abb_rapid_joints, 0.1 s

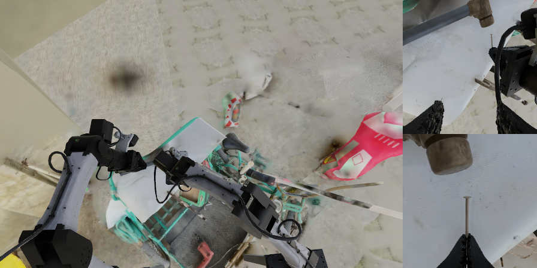R joints 50 139 116 -52 7 53, 352 86 20, 25 12 -96, -5 -99 -14, 3. L joints -4 105 95 -73 26 3, 359 212 164, 6 -44 -90, -17 -89 42, 47. Camera 70 2 916, 47 -3 -88, -9 -100 -2
T_ROB_R: MoveAbsJ [50.1,138.7,115.7,-52.0,6.6,52.6], vmax, fine, tool0;
T_ROB_R: g_MoveTo 3.0;
T_ROB_L: MoveAbsJ [-4.4,105.0,94.9,-73.3,25.7,3.1], vmax, fine, tool0;
T_ROB_L: g_MoveTo 46.7;

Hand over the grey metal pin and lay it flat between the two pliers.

T_ROB_R: MoveAbsJ [49.7,139.3,115.7,-51.6,7.0,52.8], vmax, fine, tool0;
T_ROB_R: g_MoveTo 0.0;
T_ROB_L: MoveAbsJ [-4.4,105.1,95.1,-73.2,25.8,3.1], vmax, fine, tool0;
T_ROB_L: g_MoveTo 47.3;
